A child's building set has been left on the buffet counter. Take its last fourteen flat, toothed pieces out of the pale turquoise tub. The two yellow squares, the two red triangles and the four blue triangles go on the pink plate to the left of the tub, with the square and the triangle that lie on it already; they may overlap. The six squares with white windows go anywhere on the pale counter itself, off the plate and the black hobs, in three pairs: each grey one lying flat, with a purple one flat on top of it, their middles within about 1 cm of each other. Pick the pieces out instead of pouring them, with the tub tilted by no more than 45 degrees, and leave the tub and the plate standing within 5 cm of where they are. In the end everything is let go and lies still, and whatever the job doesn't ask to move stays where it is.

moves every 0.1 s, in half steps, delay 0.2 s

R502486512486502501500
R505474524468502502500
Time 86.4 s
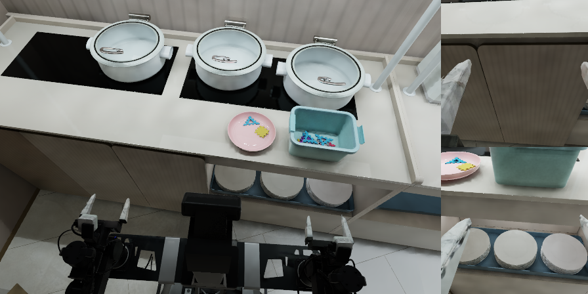C559 R582697308506504600600500494100 L417698321507505600600506493099

R508460542460502503500
R505452552460502503500
R503452568460500503500
R512448579462506502500
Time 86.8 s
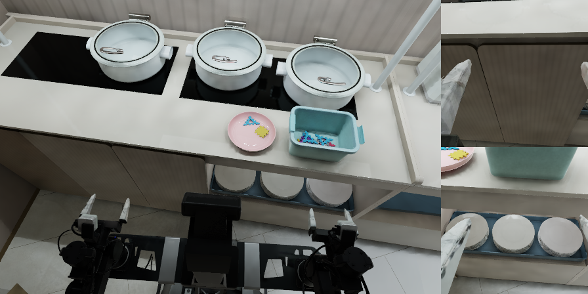C559 R583691313508523597600500492100 L417698321507505600600506493099

R515452593463506504500
R513456600465502503500
R518464607467502504500
R517470609471504503500
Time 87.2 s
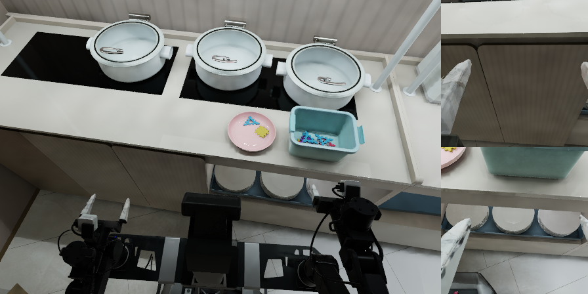C559 R585681329509548587599500490100 L417698321507505600600506493099

R518478607473504502500
R515484604475502501500
R516492597479502502500
R516496590482502503500
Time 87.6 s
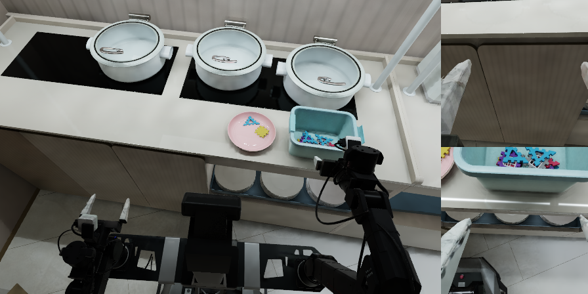C559 R588676350509565576599500488100 L417698321507505600600506493099

R515502578484502502500
R513504572486502501500
R513508561487502501500
R513508555489502500500
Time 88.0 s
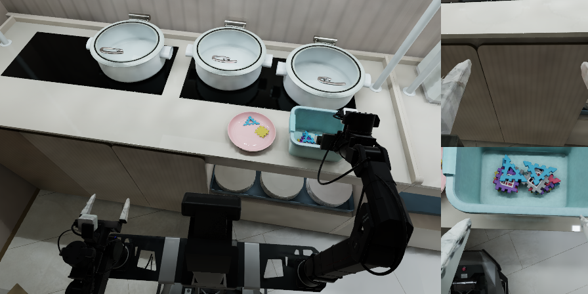C559 R591676367509574567599500487100 L417698321507505600600506493099

R510508541490502502500
R509508535492502501500
R508506525
R505506517496500501500
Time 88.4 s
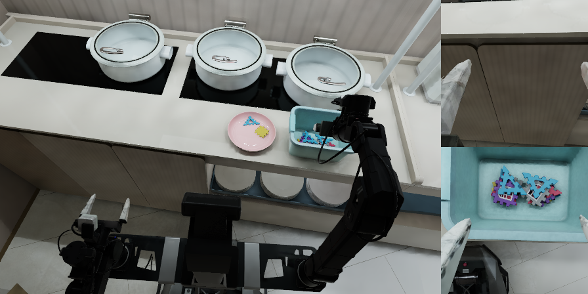C559 R593678377509579561599500486100 L417698321507505600600506493099

R503504507
R503502503
hold
hold
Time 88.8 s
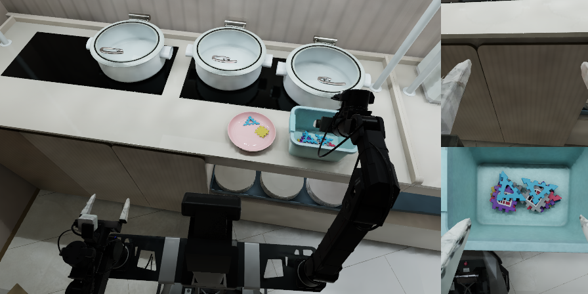C559 R593678380509580560599500485100 L417698321507505600600506493099

hold
R498524505493492498500
R494546513486484497500
R495568521478476498500
R494576524476474499500
